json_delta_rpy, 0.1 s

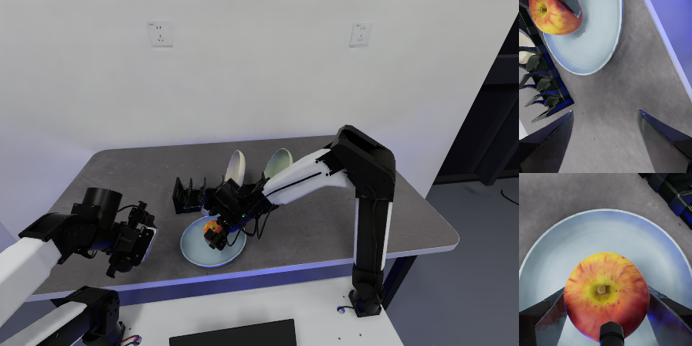R 233 61 52, 33 53 -79, 85 -53 -1, 65. L 173 224 121, 54 -29 -79, -66 43 -61, 60. Camera -283 5 627, 81 -11 -58, -14 -99 0

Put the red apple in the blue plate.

{"right": {"position": {"x": 0.0, "y": 0.4, "z": -3.2}, "grip": 0.54}, "left": {"grip": 0.70}}
